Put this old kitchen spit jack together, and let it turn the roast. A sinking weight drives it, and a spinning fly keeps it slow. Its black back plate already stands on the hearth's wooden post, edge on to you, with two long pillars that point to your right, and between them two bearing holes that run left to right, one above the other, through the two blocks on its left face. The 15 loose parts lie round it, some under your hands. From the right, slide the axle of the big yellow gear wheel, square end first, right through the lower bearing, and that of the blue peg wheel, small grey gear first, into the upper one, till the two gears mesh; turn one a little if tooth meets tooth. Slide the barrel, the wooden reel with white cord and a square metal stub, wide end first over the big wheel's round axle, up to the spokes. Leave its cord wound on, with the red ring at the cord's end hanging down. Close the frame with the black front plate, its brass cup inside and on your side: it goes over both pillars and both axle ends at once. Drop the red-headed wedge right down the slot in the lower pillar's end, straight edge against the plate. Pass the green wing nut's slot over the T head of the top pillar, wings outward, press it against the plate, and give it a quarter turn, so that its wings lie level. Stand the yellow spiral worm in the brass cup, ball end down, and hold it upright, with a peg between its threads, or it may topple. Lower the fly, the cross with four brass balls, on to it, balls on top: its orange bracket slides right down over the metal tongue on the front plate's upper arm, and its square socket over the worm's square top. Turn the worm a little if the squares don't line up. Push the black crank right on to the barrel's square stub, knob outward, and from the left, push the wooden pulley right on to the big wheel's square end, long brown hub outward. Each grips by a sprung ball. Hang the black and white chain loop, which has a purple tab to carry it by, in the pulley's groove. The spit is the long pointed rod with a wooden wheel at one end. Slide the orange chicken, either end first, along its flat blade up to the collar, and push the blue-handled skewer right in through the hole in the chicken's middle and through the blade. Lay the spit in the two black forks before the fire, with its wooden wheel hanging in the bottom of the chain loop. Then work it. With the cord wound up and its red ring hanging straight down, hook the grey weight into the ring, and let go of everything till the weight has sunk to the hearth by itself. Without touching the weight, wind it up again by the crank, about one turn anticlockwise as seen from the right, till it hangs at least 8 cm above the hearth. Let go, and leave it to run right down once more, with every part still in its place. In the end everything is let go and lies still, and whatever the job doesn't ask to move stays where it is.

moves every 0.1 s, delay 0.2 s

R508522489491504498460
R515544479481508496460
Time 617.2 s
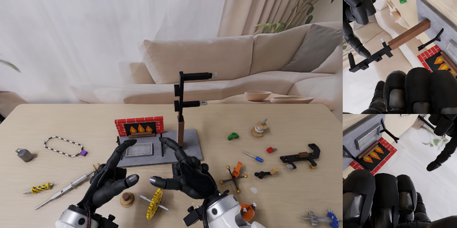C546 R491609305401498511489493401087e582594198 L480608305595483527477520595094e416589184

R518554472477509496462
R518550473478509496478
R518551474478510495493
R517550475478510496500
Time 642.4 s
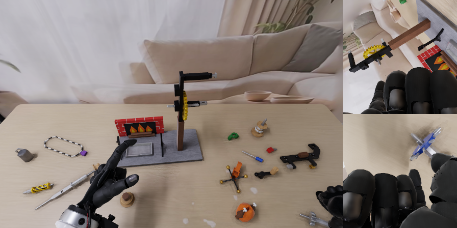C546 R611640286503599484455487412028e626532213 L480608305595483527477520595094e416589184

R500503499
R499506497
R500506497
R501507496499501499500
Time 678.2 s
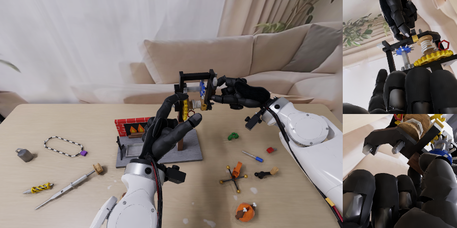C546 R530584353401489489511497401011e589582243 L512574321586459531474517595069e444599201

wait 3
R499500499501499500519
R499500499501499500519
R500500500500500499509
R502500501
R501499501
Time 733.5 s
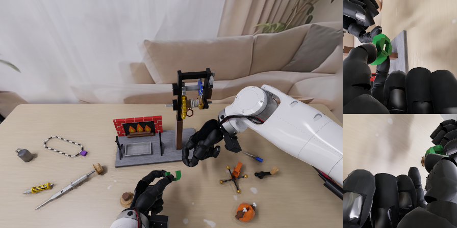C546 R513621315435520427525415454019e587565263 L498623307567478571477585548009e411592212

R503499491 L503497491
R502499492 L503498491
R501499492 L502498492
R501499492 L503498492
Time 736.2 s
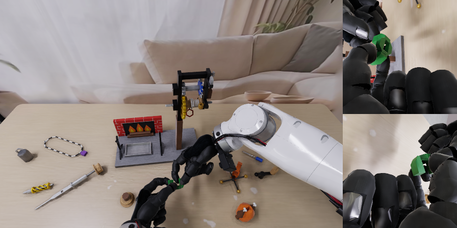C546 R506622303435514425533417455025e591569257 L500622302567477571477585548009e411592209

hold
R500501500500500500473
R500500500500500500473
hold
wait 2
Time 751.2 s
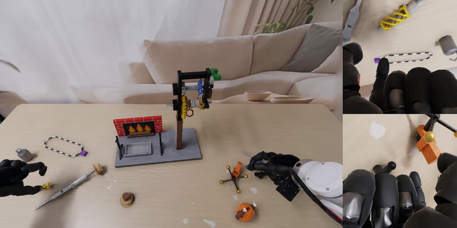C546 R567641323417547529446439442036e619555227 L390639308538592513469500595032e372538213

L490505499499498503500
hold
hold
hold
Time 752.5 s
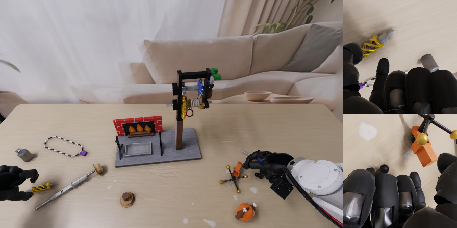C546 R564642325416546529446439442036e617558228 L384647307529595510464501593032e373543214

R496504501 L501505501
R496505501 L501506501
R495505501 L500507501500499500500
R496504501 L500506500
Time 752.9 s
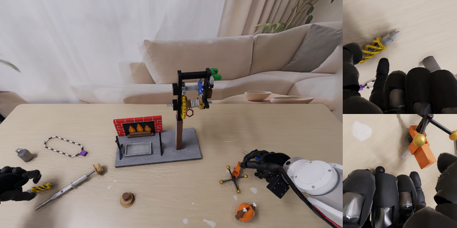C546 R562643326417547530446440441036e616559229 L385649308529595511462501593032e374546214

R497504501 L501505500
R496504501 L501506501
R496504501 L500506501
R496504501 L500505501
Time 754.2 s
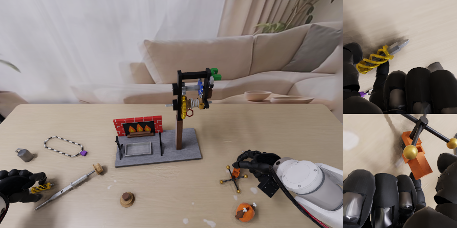C546 R558646328417547529446440441036e614562231 L386654308529595511462501592032e375550215

R500501500500500500487 L500500500500500499493
R500501500500500500487 L500500500500500500493
R500500500500500500487 L500500500500500500493
hold
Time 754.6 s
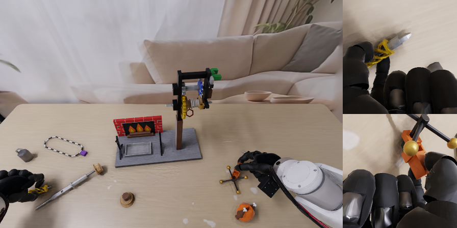C546 R558646328417547530446440441018e614562231 L386654308529595511461501592012e375550215

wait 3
R500486500 L500485500
R500472500 L500471500
R506458504499502503490 L512463504503504504493
R511452506498504505490 L527463506506509508493
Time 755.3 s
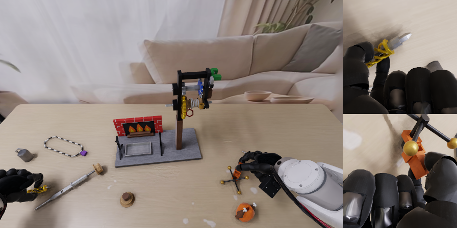C546 R559642327417548529445440442018e616559230 L386649308529595511461502592012e374547215

R523448510497507507490 L545467508509514511493
R528447511495509509490 L552472508511516514493
R529444513494511510490 L557475508512517513493
R524442513494511512490 L558475508511517513493
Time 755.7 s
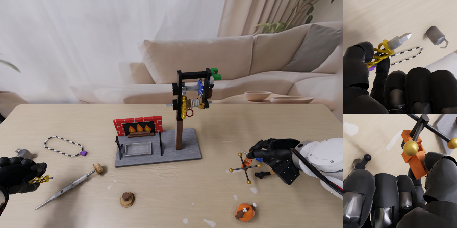C546 R567623329416541534446430452018e620550227 L400635311514597519480484597012e373542214

R512439513494512513490 L556475508511517513493
R504438513493514513490 L556474509512517513493
R492437512493514514490 L555474509512516514493
R485437512493514515490 L555474509511516513493
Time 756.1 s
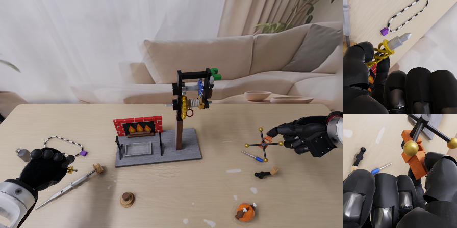C546 R573600333417530546454416472018e622543227 L423625315500594534510467594012e374547216

R478440512493514515490 L555474508511517513493
R475441512493514514490 L554473509512517514493
R469446511492514513490 L555474509512517514493e511522511
R462448512491515514490e491488530 L555473509512517514493e513523512
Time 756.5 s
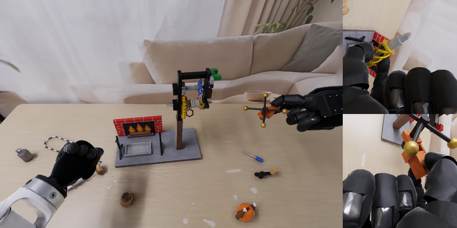C546 R565578337423519561470405492018e621541232 L445614319490586551541457581012e377554221

R452453513492514515490e487489535 L553473510511516513493
R448460514492514513490 L553472510512516513493
R451472513494511510490 L553471510512517514493
R456480512496509508490 L554473510512517514493
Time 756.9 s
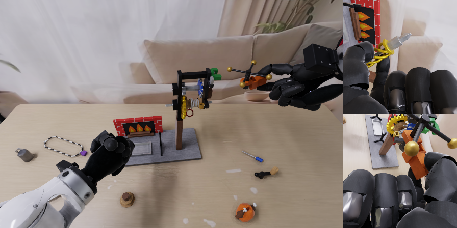C546 R548560342434513574490401509018e617537243 L467604323487573567568458559012e383562228

R464493509497505505490 L554471511513517514493
R469502507e488494518 L553472511512517515493
R485504504e495491508 L552472511512517515493
R496500501 L553471511513517514493
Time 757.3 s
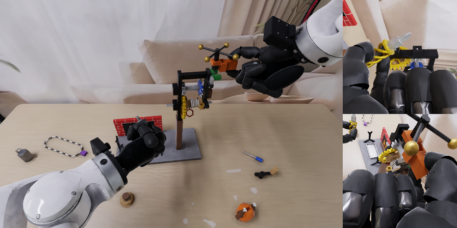C546 R532557346439512579499401514018e611536254 L489593326491558581589468533012e390566239

L553471511513517514493e527499534
L553471511513517515493e529495536
L548473514511515514493
L544475516511514513493
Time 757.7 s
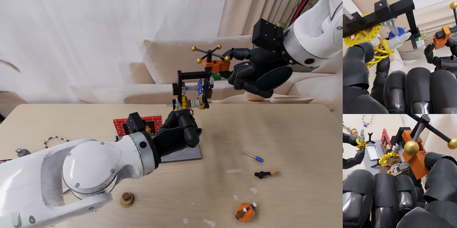C546 R531557346439512578498401514018e610534255 L511583330502542591599486504012e400565253

Re502491498 L525486523507509508493
Re502490498 L509496529503503503493
L499501520
L500500506
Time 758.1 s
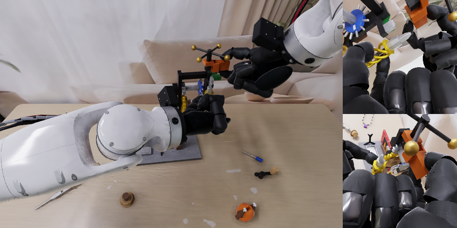C546 R531557346439512579499401514018e610533255 L523577339510534594599498490012e408561263

hold
hold
hold
hold
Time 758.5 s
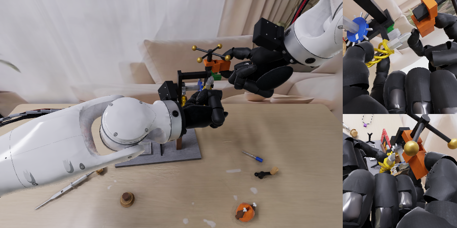C546 R531557346439512578499401514018e610533255 L523577340510534594600498490012e409560264

hold
hold
hold
L499501503
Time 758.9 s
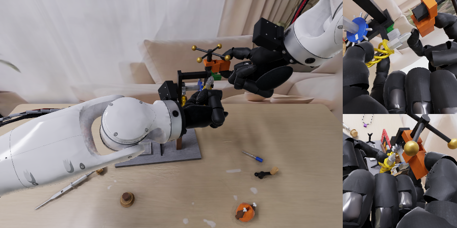C546 R531557346439512579499401514018e610532255 L523577340510533594599498490012e410560264

L499502505
L498502505
L499503505
L498503506
L498503506
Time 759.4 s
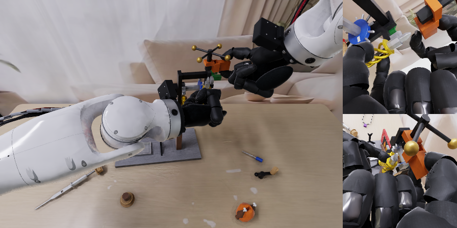C546 R531557346439512579499401514018e610532255 L523578342510533594599498490012e410560265

L499502506
L499502506
L499502505
L499503503
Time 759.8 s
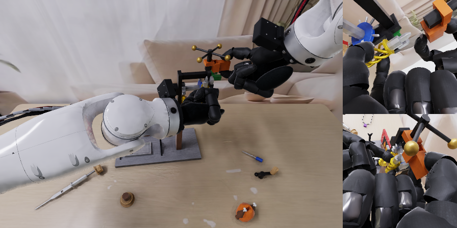C546 R531557346439512579499401514018e610532255 L522579344510533594599498490012e410560265

L500503502
L500504501
L500504500
L500505499
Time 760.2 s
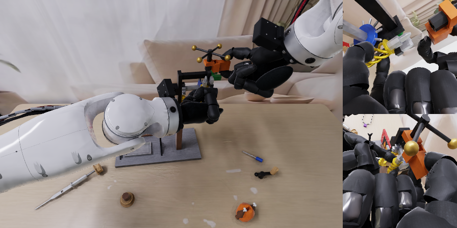C546 R531557346439512579499401514018e610532255 L522579345510533594599498490012e411560265

L500505500
L500503500
hold
hold
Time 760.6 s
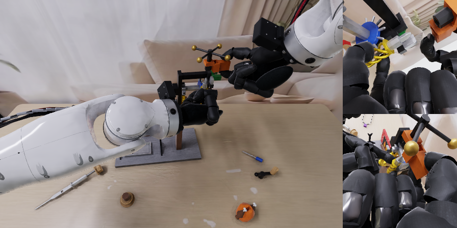C546 R531557346439512579499401514018e610532255 L522581345510533594599498490012e411560265

hold
R499503501501502500490
R499506501503505500490
R499508499502504500490
R498509498501503500490
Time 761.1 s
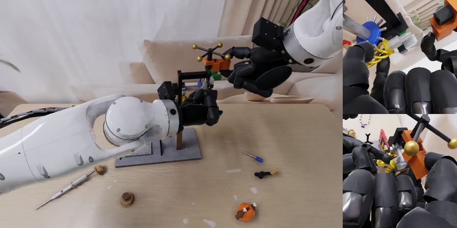C546 R531557347443510581500401511018e610533254 L522581345510533594599498490012e411560265

R499508500502505500490
R498508499502504500490
R498508498
R499508499
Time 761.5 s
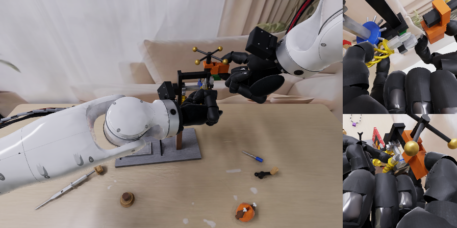C546 R531560347448507585501400509018e611534254 L522581345510533594599498490012e411561265

R500506499e501496499
R500505499e501495499
R500504499
R499504499
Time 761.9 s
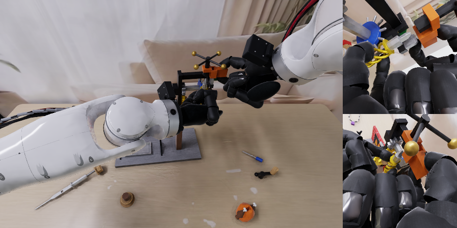C546 R531562347448507585501400509018e611534253 L522581345510533594599498490012e411561265

R499503500
R499504500
R499505499
R500500500
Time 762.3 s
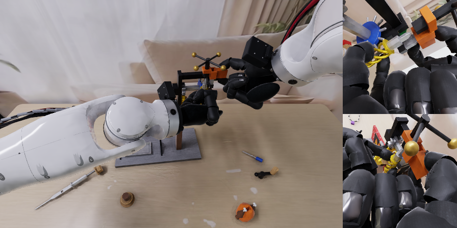C546 R531563347448507585501400509018e611533253 L522581345510533594599498490012e411561265

hold
hold
hold
hold
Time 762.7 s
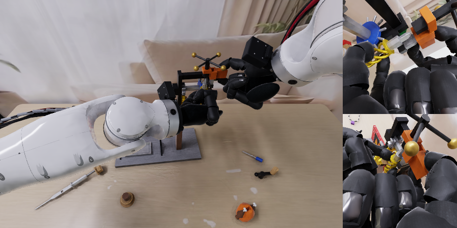C546 R531563347448507585501400509018e611533253 L522581345510533594599498490012e411561265

R499500499
hold
R499502499
R499503499
R499504499
R499505499
R500500500
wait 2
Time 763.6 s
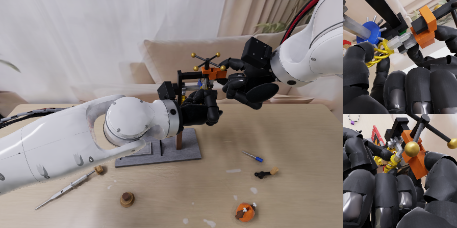C546 R531563347448507585501400508018e611534253 L522581345510533594599498490012e411561265

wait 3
R500500499
R500501499
R500502499
R500503499
R500505499
R500506499
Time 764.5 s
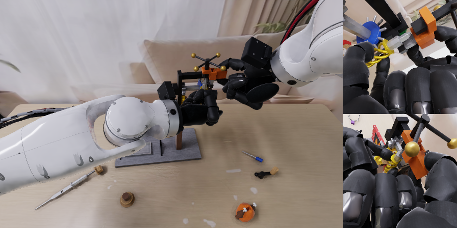C546 R531563347448507585501400509018e611534253 L522581345510533594599498490012e411561265

R500500500
hold
hold
hold
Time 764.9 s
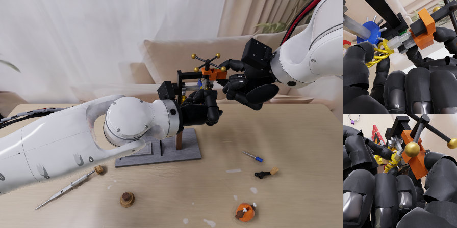C546 R531564347448507585501400509018e611534253 L522581345510533594599498490012e411561265

hold
R500501500
R500502499
R500502499
R500503499
R500504499
R500505499
R500506499
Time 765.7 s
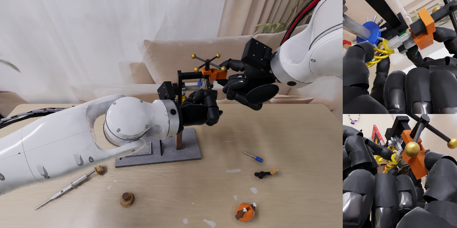C546 R531564347448507585501400509018e611534253 L522581345510533594599498490012e411561265

R500500500
hold
hold
hold
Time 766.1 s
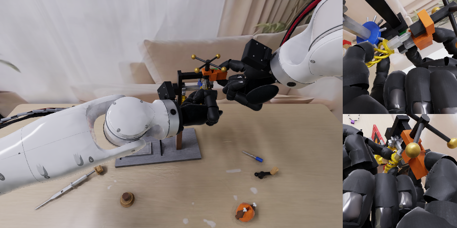C546 R531564347448507585501400509018e611534253 L522581345510533594599498490012e411561265

hold
R500500499
R500501498
R500501498
R500502498
R500503499
R500504499
